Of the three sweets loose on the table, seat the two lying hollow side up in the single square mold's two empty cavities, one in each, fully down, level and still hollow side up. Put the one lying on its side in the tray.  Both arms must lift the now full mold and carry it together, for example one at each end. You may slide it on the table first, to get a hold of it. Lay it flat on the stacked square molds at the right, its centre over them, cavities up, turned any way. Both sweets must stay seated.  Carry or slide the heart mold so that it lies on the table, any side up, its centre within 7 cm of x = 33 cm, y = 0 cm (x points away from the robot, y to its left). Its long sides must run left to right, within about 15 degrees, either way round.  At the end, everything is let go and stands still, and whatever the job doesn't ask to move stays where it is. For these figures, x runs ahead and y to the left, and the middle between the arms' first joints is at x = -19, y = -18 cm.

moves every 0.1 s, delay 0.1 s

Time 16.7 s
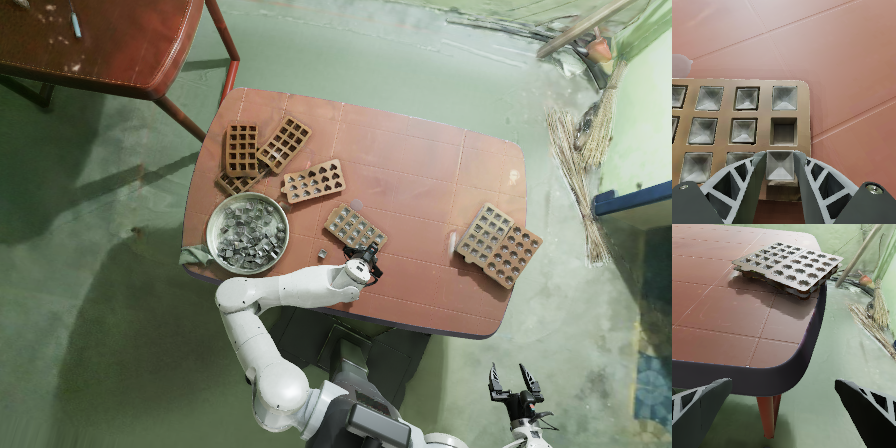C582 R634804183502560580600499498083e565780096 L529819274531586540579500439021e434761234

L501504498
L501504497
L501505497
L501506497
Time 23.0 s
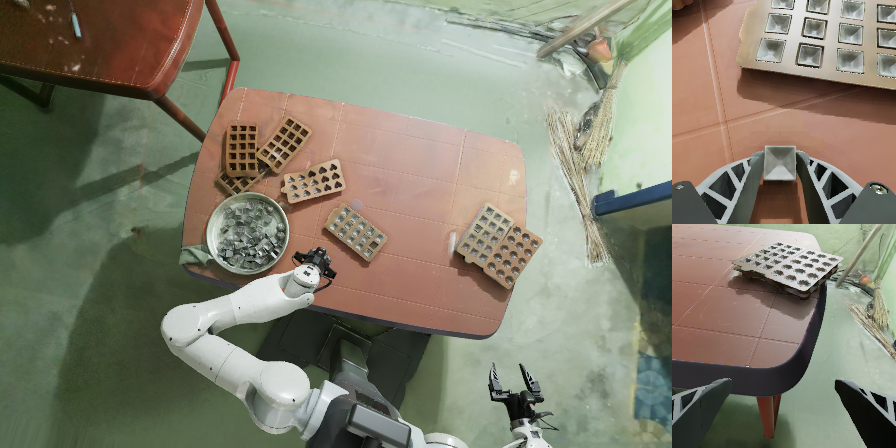C582 R634804183502560580600499498083e565780096 L489822272523587544588500453024e409739217

L534482504500505499490
L546490505500506499490
L546496508501505499490
L547499507500504499490
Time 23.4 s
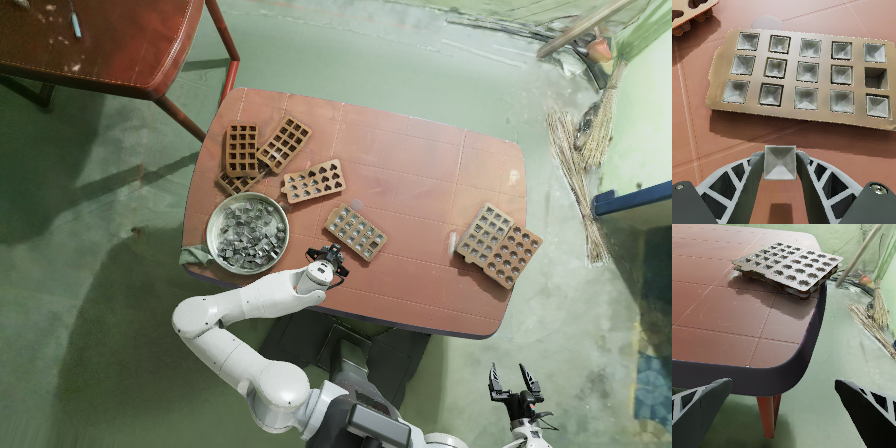C582 R634804183502560580600499498083e565780096 L503817274526587543585501447024e415746223

L545499508500504500490
L545499507500504499490e537531517
L544500507500504499490e537527515
L538502506
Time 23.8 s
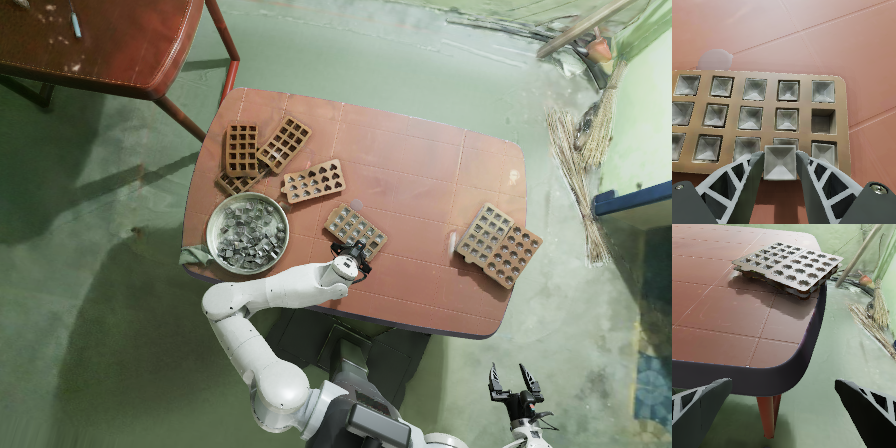C582 R634804183502560580600499498083e565780096 L522816277529586541581500442024e428758231

L533501506500502500490
L522503503500503500490
L514505502
L507504501
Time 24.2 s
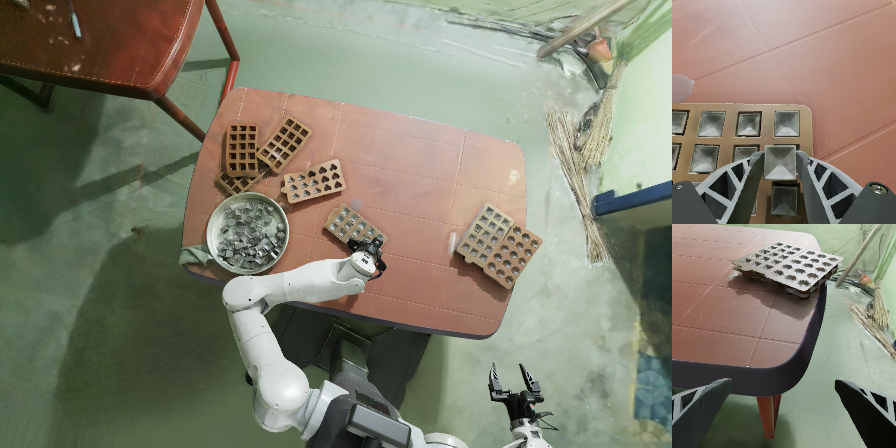C582 R634804183502560580600499498083e565780096 L533818279530586540579500439024e438763235

L504500498
L502499499e500496503
L502499499
L502499499
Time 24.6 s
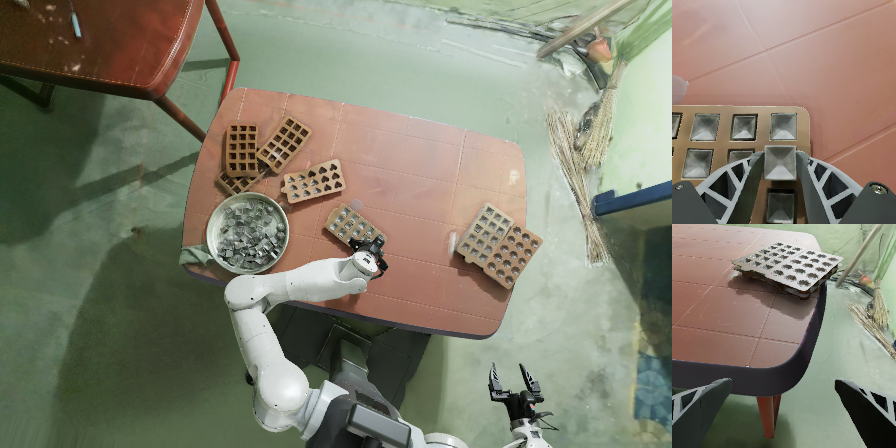C582 R634804183502560580600499498083e565780096 L534818279530587540579500439024e440763235

L502499499
L502499499
L502499499
L502499499
L502499499
L501500499
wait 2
L501501499
L501503498500501500490
L501504498
L500505498
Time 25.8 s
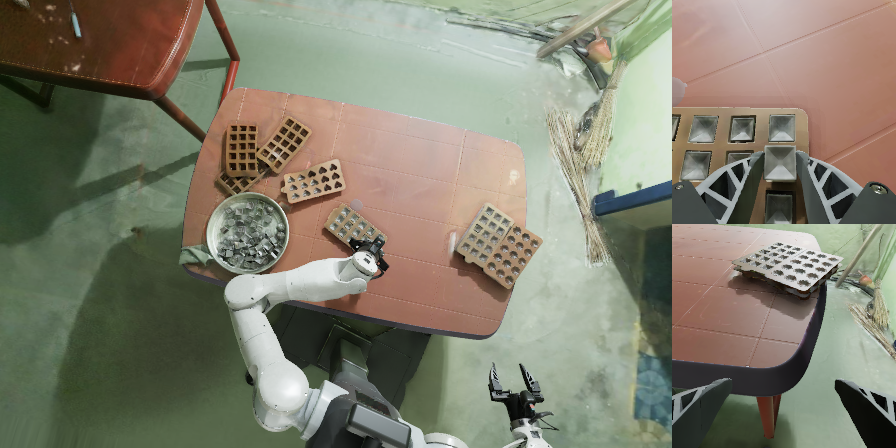C582 R634804183502560580600499498083e565780096 L534819279531586540579500438024e440763236

L500505499
L500505499e499494503
L501505499e499493504
L499502501
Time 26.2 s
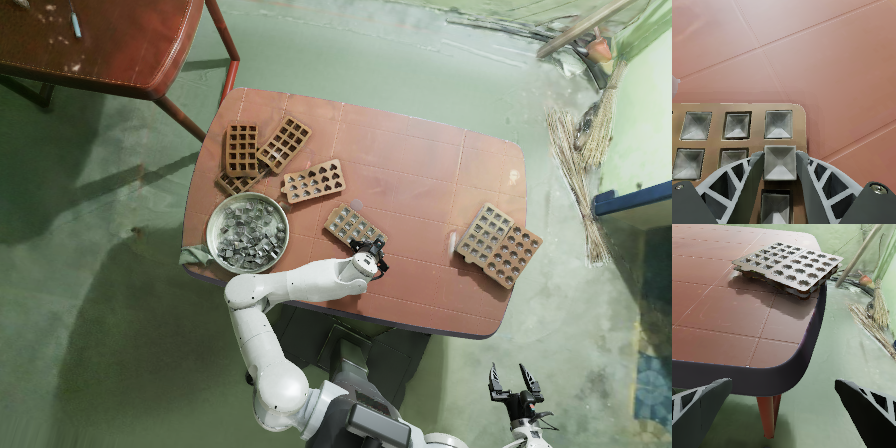C582 R634804183502560580600499498083e565780096 L535820279531586540578500438024e440762236

L499503501
L499504501
L499504500
L499503499
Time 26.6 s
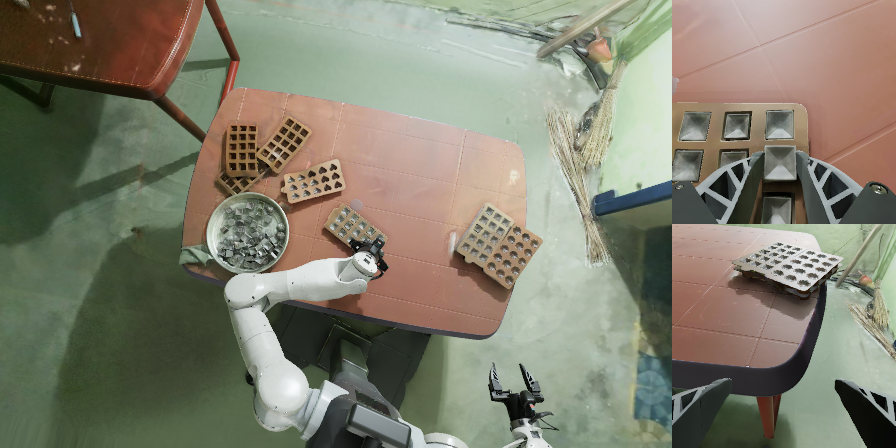C582 R634804183502560580600499498083e565780096 L535821279531586540578500438024e440761236

L500502500500501500514
L500501500500501500510
L498501500499500500505
L498501500
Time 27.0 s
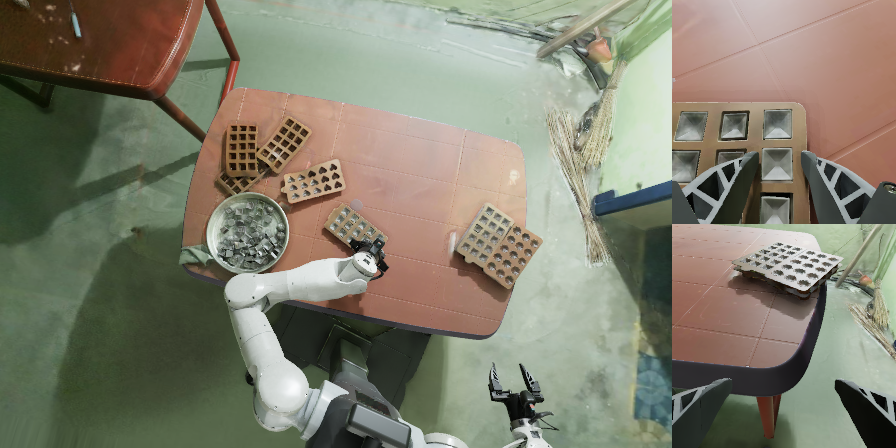C582 R634804183502560580600499498083e565780096 L535822279532586539578500437034e439761236

hold
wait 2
R492500509500496495495 L500488500499500497500
R484500517501492491495 L500476500497499494500
R471499529502487486493 L492463507494499487500
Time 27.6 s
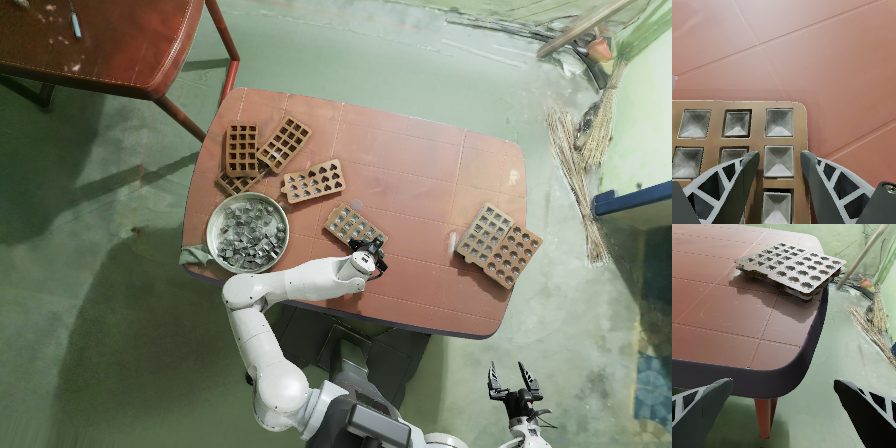C582 R632804186502559581600494502080e564780096 L534819279534586537578496438033e437760236

R464499537502484481495 L483458512492499482500
R457499543502481479492e496497496 L463472524492497483500
R456499544502480479494e503496496 L455489526492498483500
R455499543501480479493 L446497532492497485495
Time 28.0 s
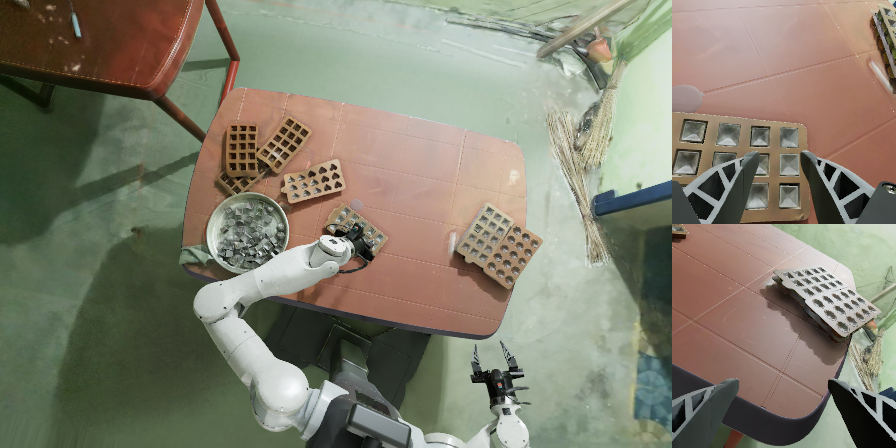C582 R618804201500557582591466524071e562780096 L525806284555579528574468441033e423750230

R455498543502480479495 L447497532492497485495
R455498544502480479492 L446497533492497485500
R456498545502480479494 L446498533491496485500
R454497545503479479493 L451508530491496484500
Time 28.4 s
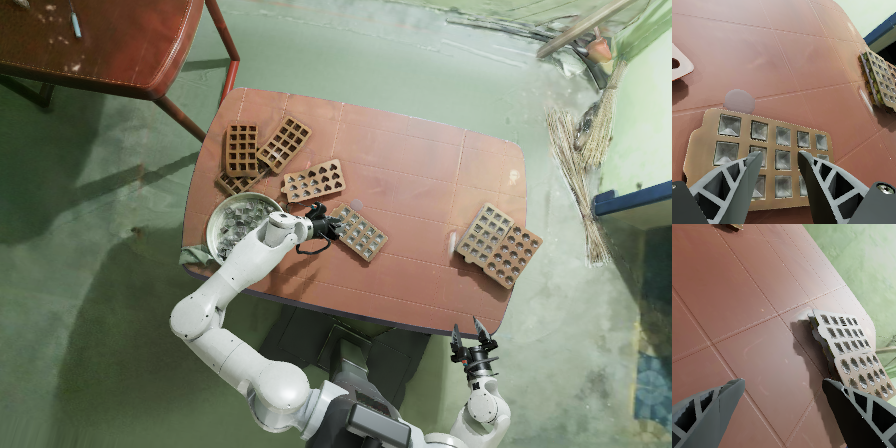C582 R602804218495557582565439546062e569780097 L504803296573566520564444448029e413743223

R454496545503479479495 L457519526491496484500
R455496545503480479492 L480531510494497492500
R456497545503480479494 L499535498
R456498544502480479493 L510527491500501500495e505516498
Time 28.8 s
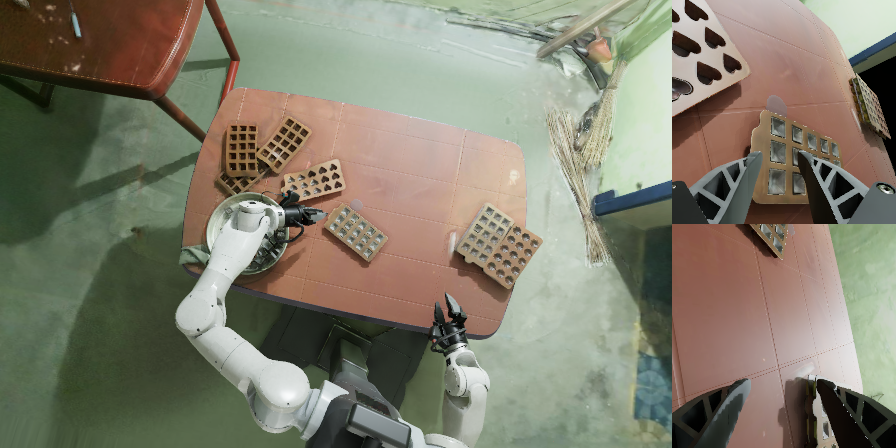C582 R584803236490557582527422557053e583785108 L492811304582554517556429456029e415746223

R456498544502480478495 L507519493500500500495e503513498
R456497544502479478492 L504508497
R457497544502479478494 L503503498
R458498545503480478493 L503500499
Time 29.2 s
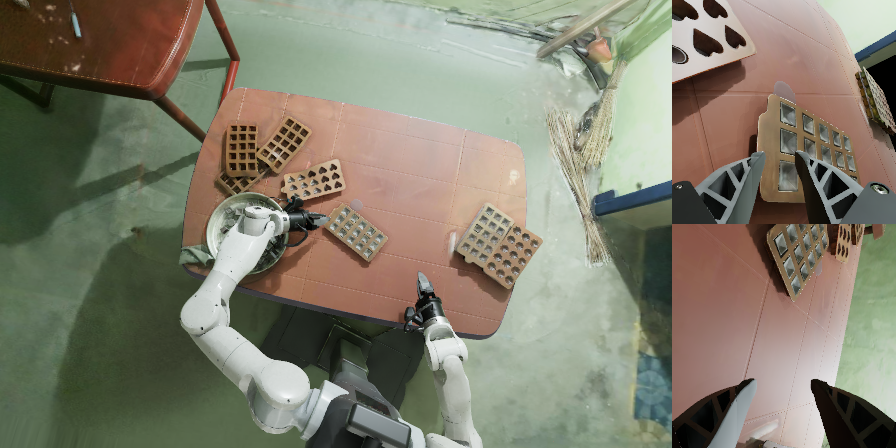C582 R567803254486559580483419557044e592789129 L494817301582554517556429457024e416750223

R458501544502480478495 L502500499
R461512539501485482492 L502500499
R465520535502489487494
R472528523500494494493
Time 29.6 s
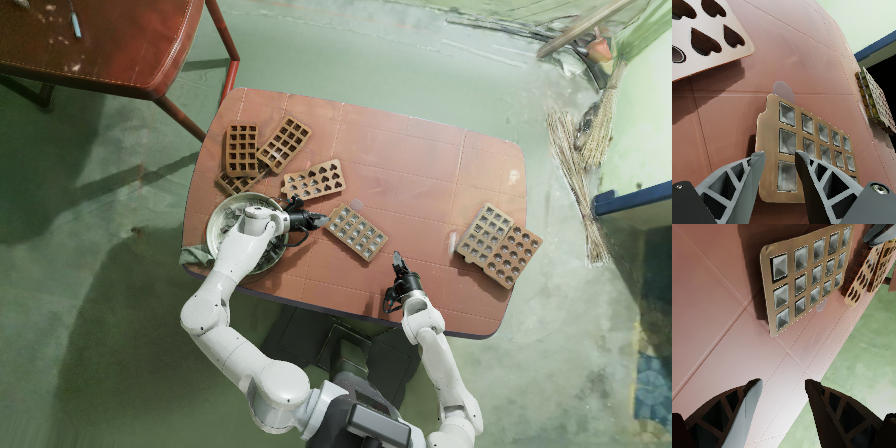C582 R551806271484561578448428546035e592791151 L494817301582554517556429456024e416750223

R481530516499498498495
R488524509500500500492
R493516506500500500494
R496509502
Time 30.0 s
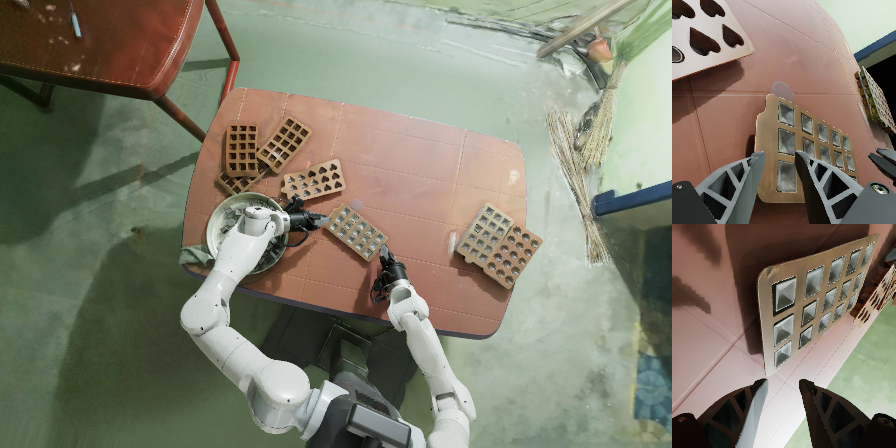C582 R544816277483561577444429544026e587792157 L494817301582554517555429456024e416750223

R498503501
hold
hold
R496504503 L503505498
R493508505 L506509496
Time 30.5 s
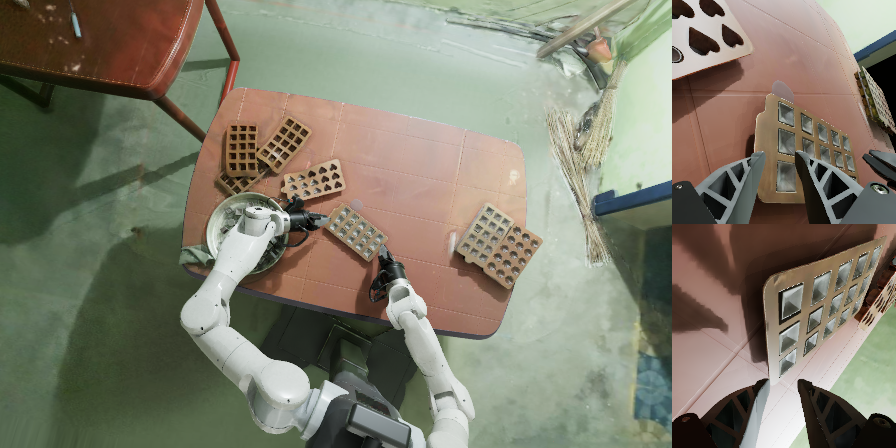C582 R543818277483561577444429544024e586792157 L494818301582554517555429456024e416750223

R492511505 L507511494
R493510505 L507510494
R494508504 L506508494
R495506504 L504507495
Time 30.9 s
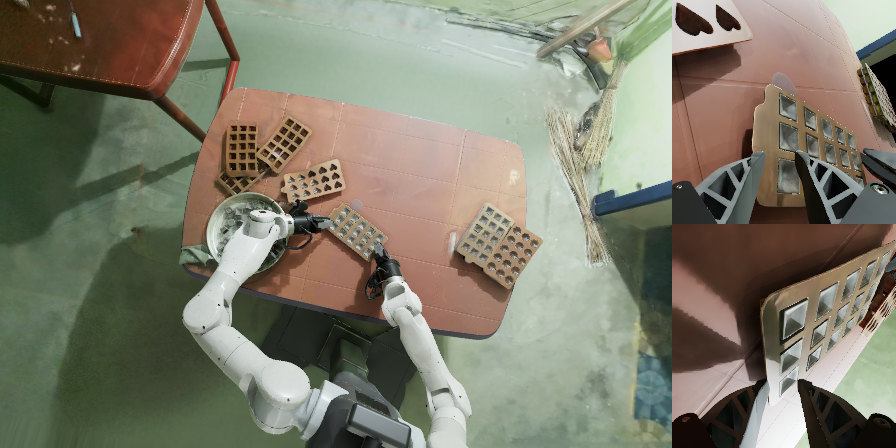C582 R540822279483561577444429544024e584793159 L497821299582554518555429456024e417752223

R496505504 L503506496
R496505503 L503506496
R498503502500500500476 L502503498500501501476
R499500501500500500476 L501501499500501501476
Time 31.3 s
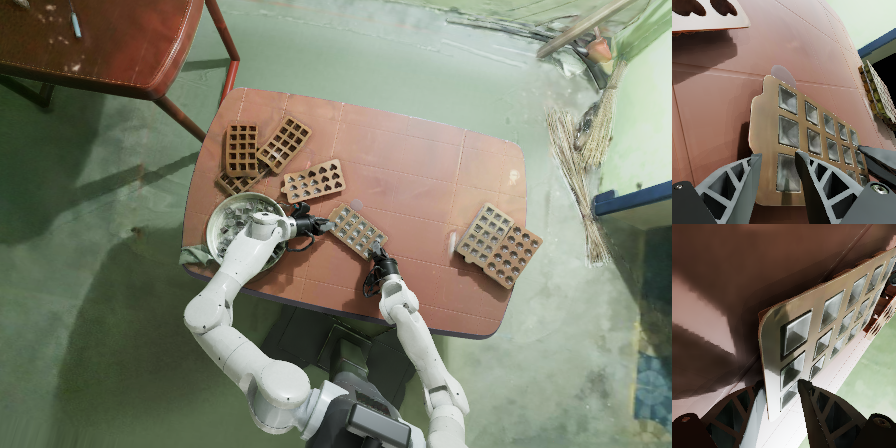C582 R539824280483562577444430544020e583793160 L498824298582554518556430456019e417753223

R498497501501500501487 L503498498499501499487
R498498501501500501487 L503499498499500499487
R497498501501499501486 L503499498500500499487
R497498500 L503499498
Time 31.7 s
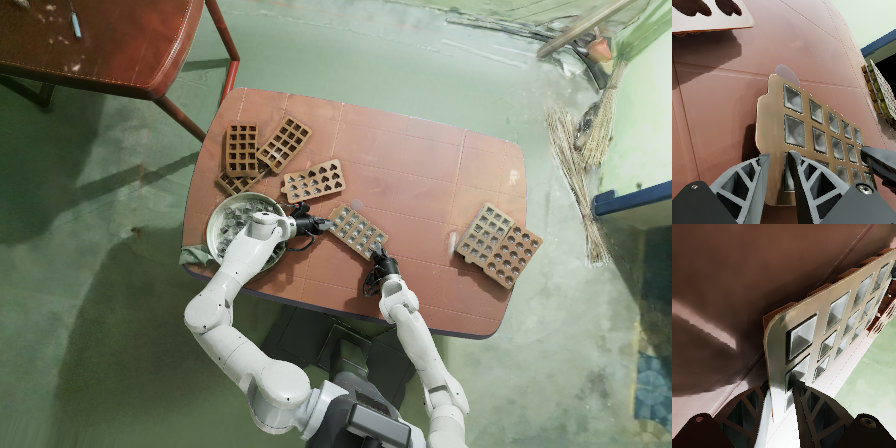C582 R539824281484561577444430544015e583793160 L498824298582555518556430456013e417753223

R497498500 L502498498
R496497500 L502498498
R496497500 L502499498
R497498500 L502499498
R497498500 L502499498
R496497500 L502499498
R496497500 L502499498
R497489500 L502489498
R497480500 L502481498
R500468501 L506469499
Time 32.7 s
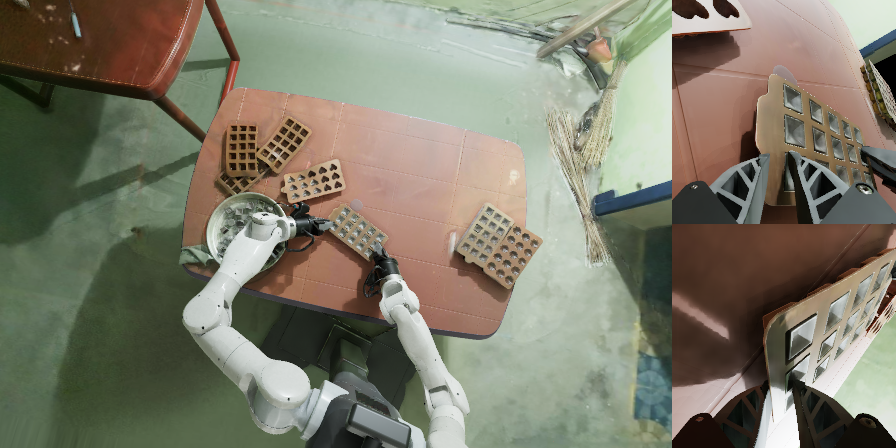C582 R539822280483562577444430544014e583793160 L498822298582555518557430456013e416751222

R503460501 L509462499
R518465502 L524466499
R531474501 L537476498
R541486501 L546487496
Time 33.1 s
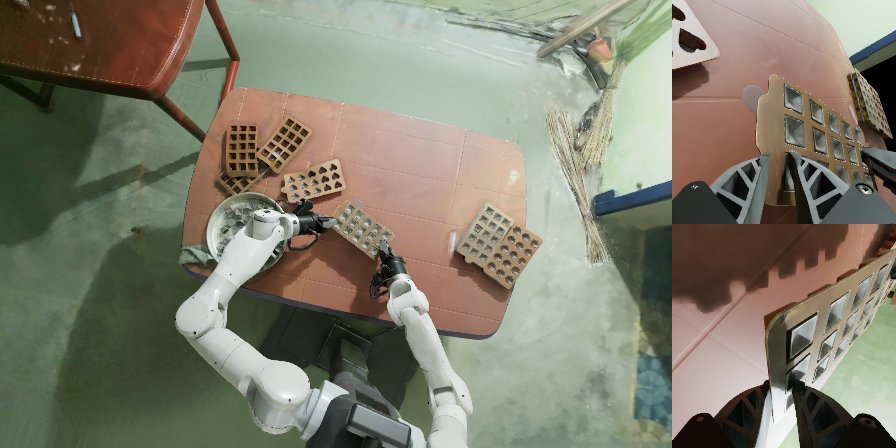C582 R545810281483562577445429544014e586791161 L504810298581555518557430457013e415748222

R543492501501499500490 L548494496500500499490
R544496501 L549497496
R543496501 L548497497e523524510
R543496501501499501490 L548497497e526524510
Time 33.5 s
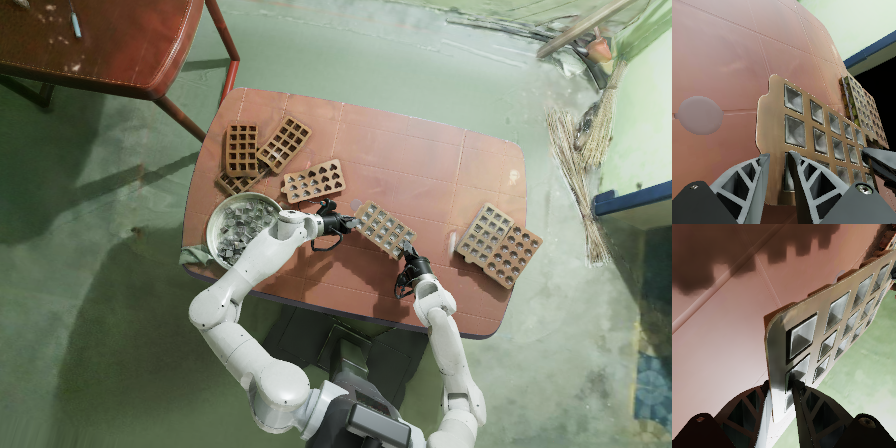C582 R564809281483562577444430544014e595788157 L522808298581555519557430457013e422755226

R542497501 L547498496
R542496501501498501490 L547498497499500499490
R543497501 L548498497
R543497501 L547498497
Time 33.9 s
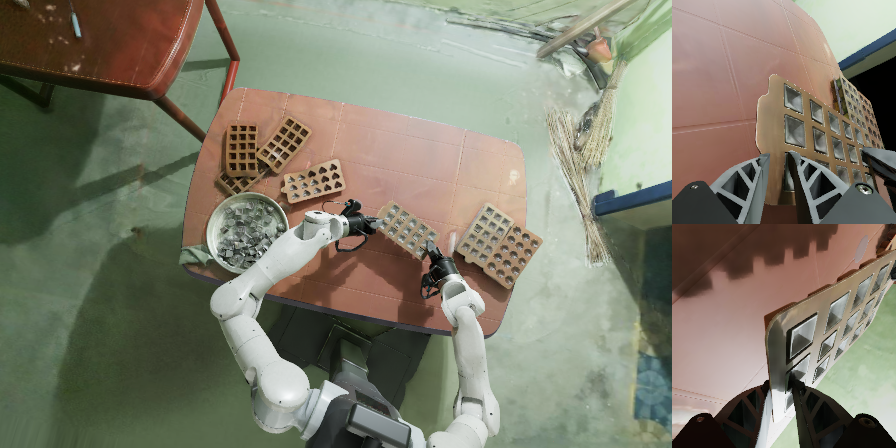C582 R583809280482562576443430543014e603784154 L541808298581555520558430457013e433763231

R542497501 L547498497
R542497501 L547498497500500499490
R542497501 L547498497
R542497501501499501490 L547498497e541512504
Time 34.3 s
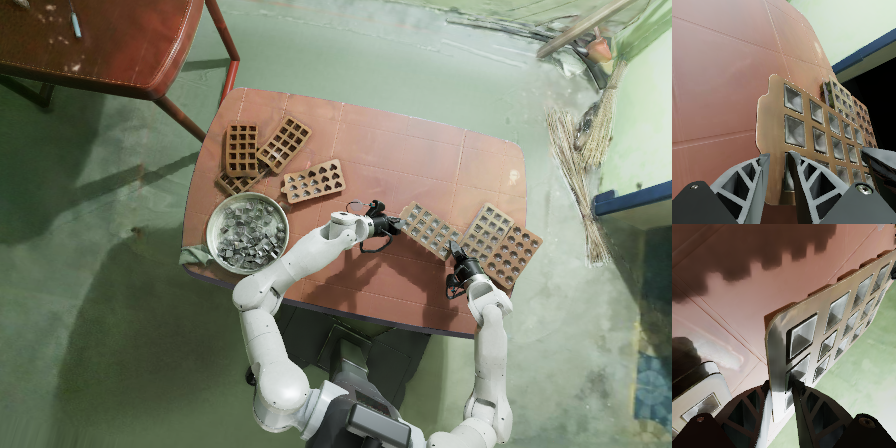C582 R602809280482562576443430543014e609779153 L560808297581555520558430458013e447768235

R542497501 L548498498499500499490e543511503
R542497501500498501490 L547499497
R542496502 L547498498
R542496502 L547498498500499500490
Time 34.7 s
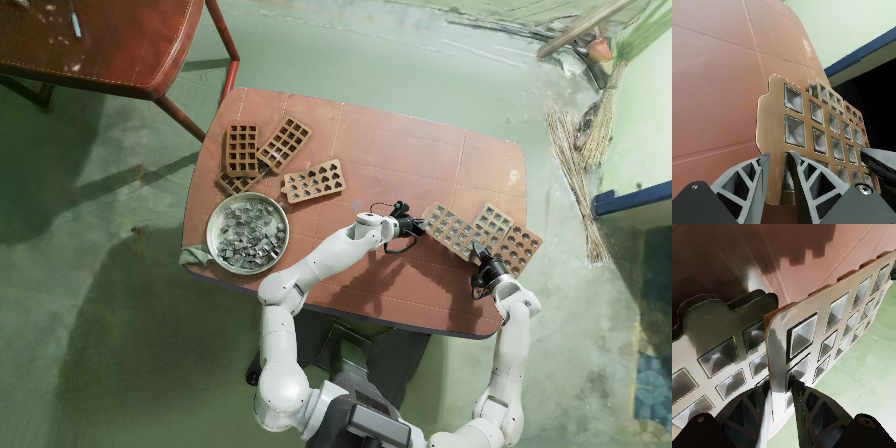C582 R621809280481562576443430543014e614774154 L579808297581554520557430458013e464771237

R542497502e515479509 L547499497
R541497502e516476511 L546499497
R541497501 L546499498
R535502502501498500490 L540504498e543492494
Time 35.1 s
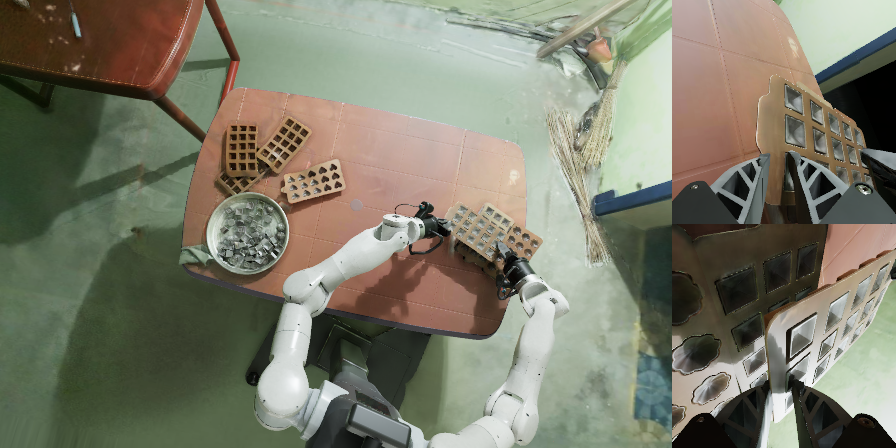C582 R640808280480562576443430542013e619767159 L598808297581555521558430459013e481769238

R528507502 L533509498e538493491
R512511502 L517513498
R501510503 L506512499
R496509504e502494504 L502511500
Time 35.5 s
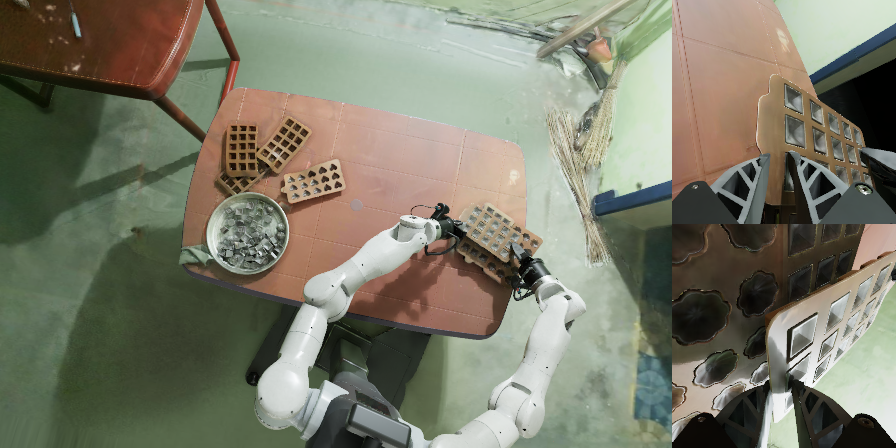C582 R651812280480562576442430542013e620762165 L609811296581554521558429459013e494766236

R496507503e503493503 L502509499
R496502502500499501514 L502504499500500500514
R496498502500499501512 L501501499500500500512
R499494500501499500514 L499497500500500500514
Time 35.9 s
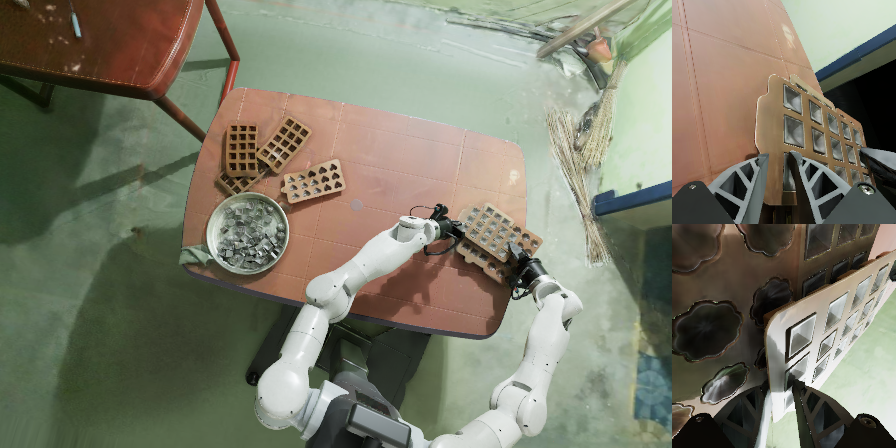C582 R650815280480562576442430542019e621760166 L609814296581554521558429459019e495766236

R503494498501500500506 L495495504500500500505
R502496498 L495497504
Re503495499 L496500504
Re503495500 L498501502
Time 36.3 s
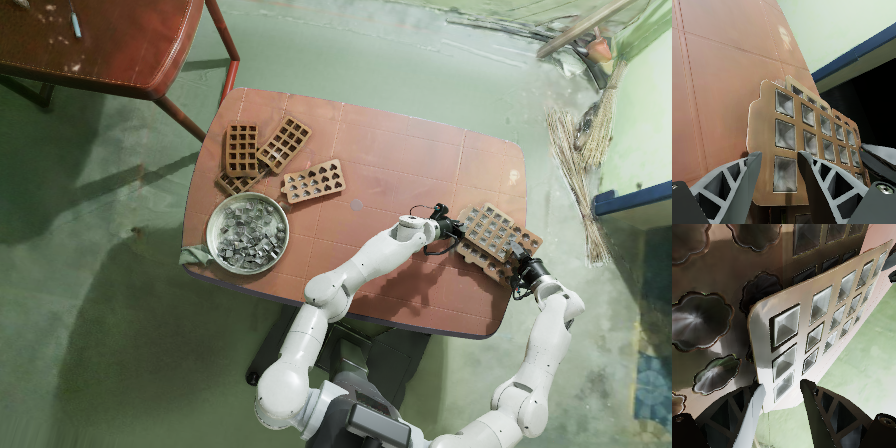C582 R650813280479561577443429541029e622760165 L609813296582554521557429459028e495766236

L497501503
L497501503
L497501503
L497501503
L497501503
L498501502
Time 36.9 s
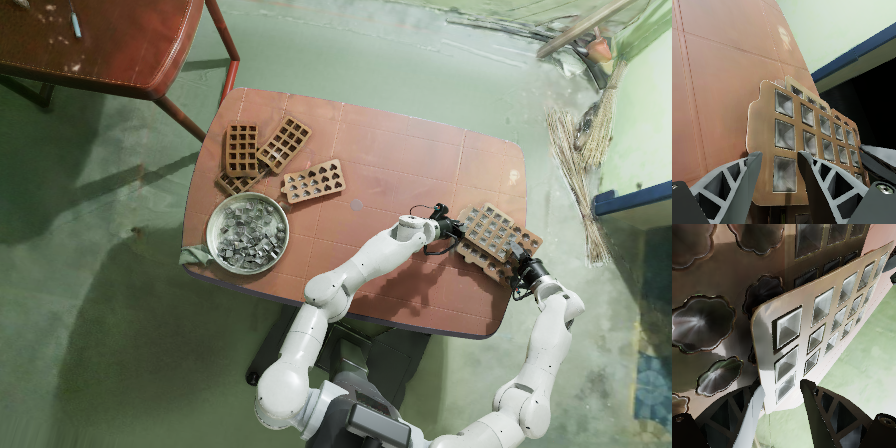C582 R650813280479561576442429541029e622759165 L609812296582554521557429459028e495766236

L499501501
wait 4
R506492495 L492493505
R511485490 L485485509
R512477482 L472483506498490497500
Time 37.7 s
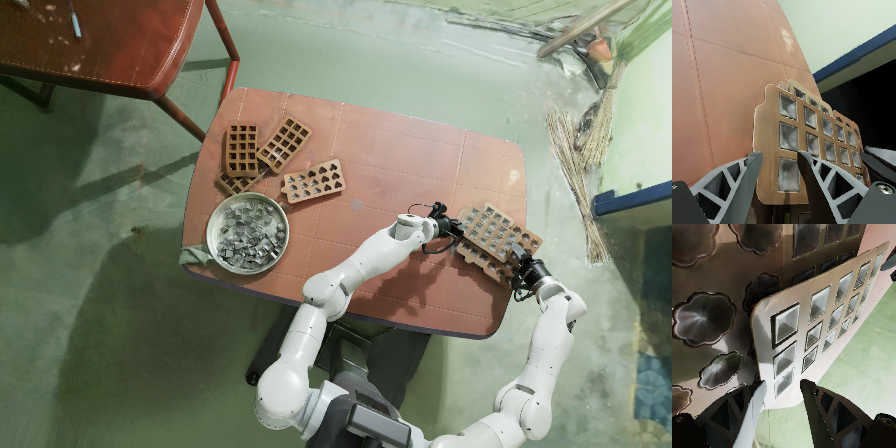C582 R652811279479561576443429541029e623758163 L606811298581555521558429459028e492767236

R507472476 L465484499495482494500
R503474473 L457489495493477491500
R500477474e512482468 L454488499493474489500
R499484481e510482477 L447497503492475490500e469534463
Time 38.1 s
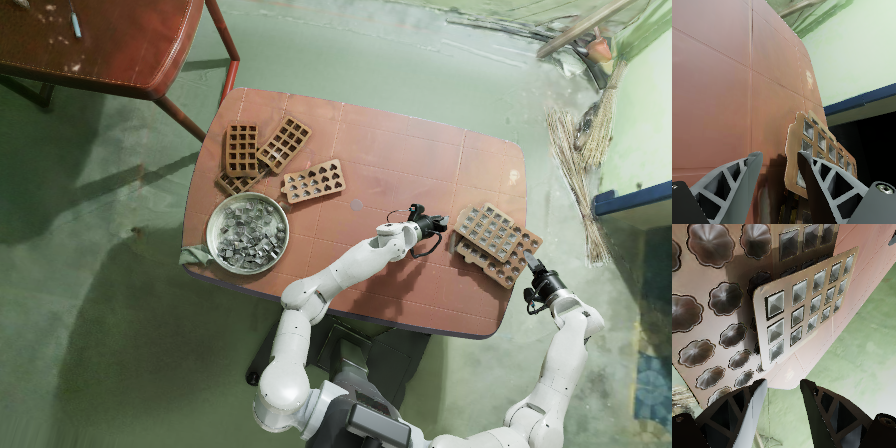C582 R655799270479560577443428540029e627754153 L589806301576550541560422483028e476778230

R500491486 L445499508493476491500e476528463
R498497494 L443503512492474491500
R500501497 L442504513492472491500
R500502499 L442505512492472491500
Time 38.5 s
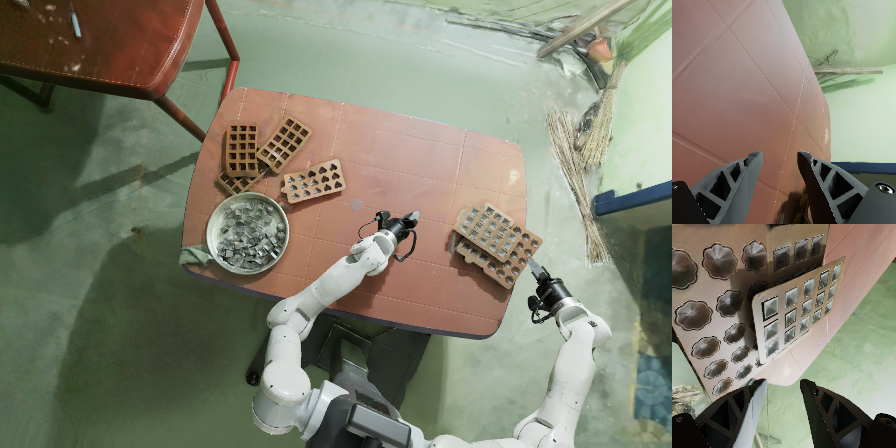C582 R655795265479561577442429540029e630749146 L565807305562547563549414515028e466789216

R501502499 L443505512492472491500
R501502499e502492500 L442505513492472491500e503512471
Re503491500 L443504513492472491500e509510473
R501501499 L443506513491472491495
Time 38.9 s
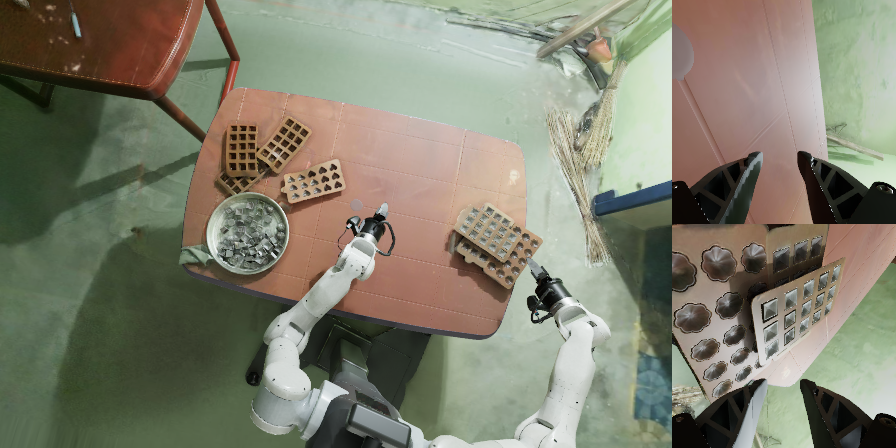C582 R655796265479561577443429540029e630748146 L539809311538549579526413542028e464794205

L443505513492472491495
L445507514492472491500
L447509515492473491500
L459513517495483494500e514500500
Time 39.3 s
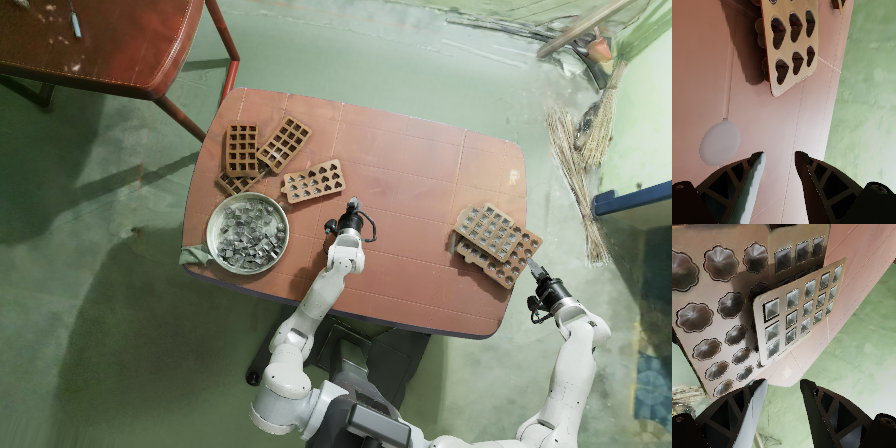C582 R655796265479561577443429541029e630747146 L515812317510556582493418556024e468796200

L470516519498493498500e508499502
Re502493501 L482516514
Re502492501 L489512511
L495506506
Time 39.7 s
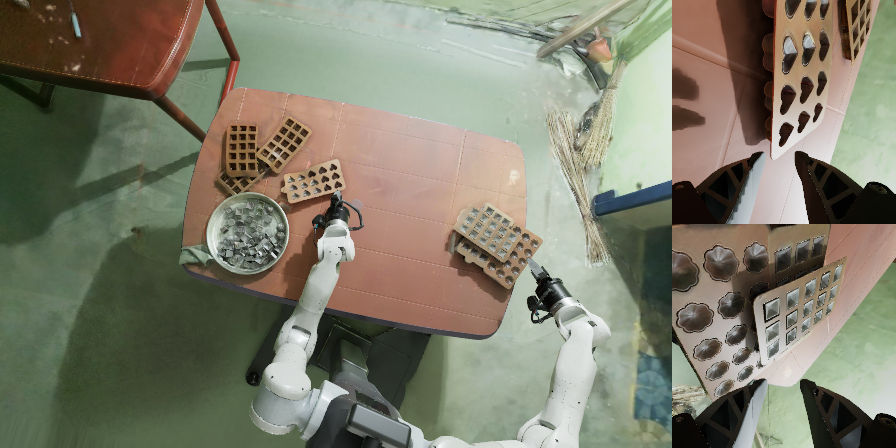C582 R655796265479561577443429541029e631746146 L504817324504558581484420558024e470795201

L497502502
hold
hold
L499505506500498500500
L498510511500496500500
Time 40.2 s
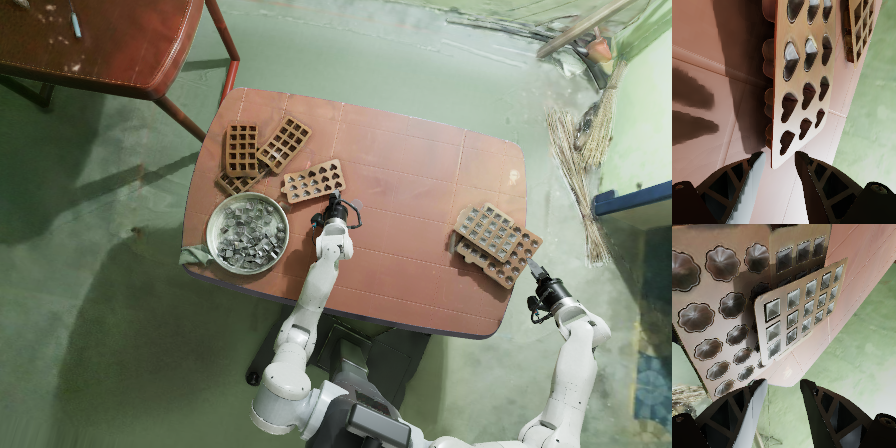C582 R655796265479561576442429541029e631745146 L503819325503558581484420558024e471795202

L498511510
L498509508
L498507507
L498506507
